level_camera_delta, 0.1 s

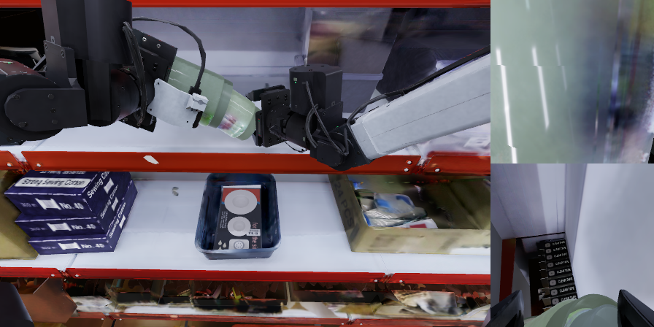R 16 245 479, -52 20 83, 6 98 -19, 64. L -156 158 422, 1 25 97, -41 89 -22, 93. Camera 332, 0 64 77, 100 0 0

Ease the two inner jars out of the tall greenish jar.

R502502500499501507501 L502502500500500500460
